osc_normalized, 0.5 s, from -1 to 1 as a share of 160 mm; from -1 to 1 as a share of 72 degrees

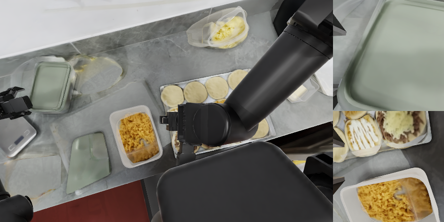R 291 1 133, 32 18 -93, 21 94 26, 45. L 552 542 46, 54 -17 -83, -84 -1 -54, 73. Camera 163 53 754, 25 -7 -97, -27 -96 0

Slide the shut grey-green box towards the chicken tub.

[-0.015, 0.305, -0.081, -0.075, -0.131, 0.157, 0.17, -0.001, -0.001, -0.001, 0.000, 0.000, 0.000, -0.39]
